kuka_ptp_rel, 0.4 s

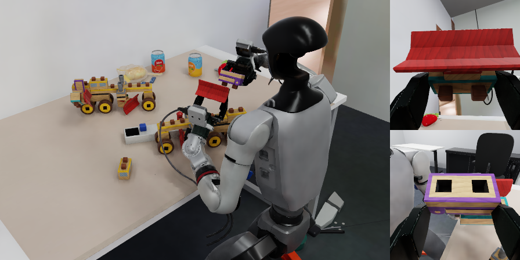R joints -60 -54 25 -7 68 26 76, 209 -5 255, -40 92 -6, 92 40 5, 63. L joints -7 24 -14 -19 -53 -24 -52, 224 47 222, 24 -68 70, -92 -39 -6, 63. Camera -525 738 754, 65 -54 -54, -64 -77 -1

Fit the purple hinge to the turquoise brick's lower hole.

R: PTP_REL {A1 0.56, A2 0.46, A3 0.28, A4 -0.24, A5 -0.60, A6 -0.49, A7 -0.25}
R: GRIP(49.6)
L: GRIP(49.8)
